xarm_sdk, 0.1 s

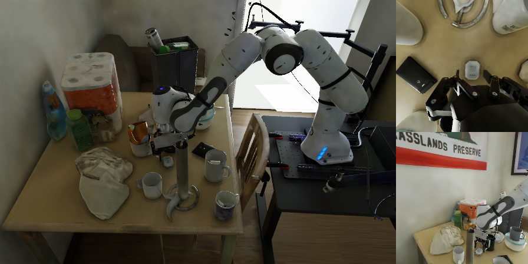R 666 70 34, -5 8 -100, 96 27 -3, 72. Camera 529 982 1000, 1 -75 -66, -100 -3 2
arm.set_servo_cartesian([666.3, 69.8, 33.6, -178.4, -5.0, 105.8])
arm.set_gripper_position(702)

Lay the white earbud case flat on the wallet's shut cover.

arm.set_servo_cartesian([672.1, 71.8, 23.5, -179.9, -5.1, 106.9])
arm.set_gripper_position(701)
